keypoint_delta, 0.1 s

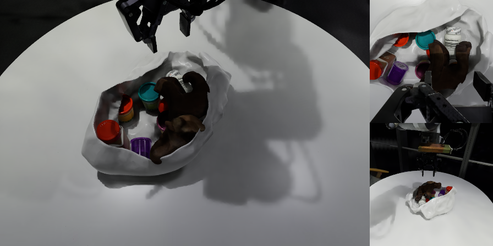R -27 342 334, -2 100 3, 83 0 56, 57. Camera 563, 0 89 46, 100 0 0

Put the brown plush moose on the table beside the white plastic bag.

R500509493503501490507500500
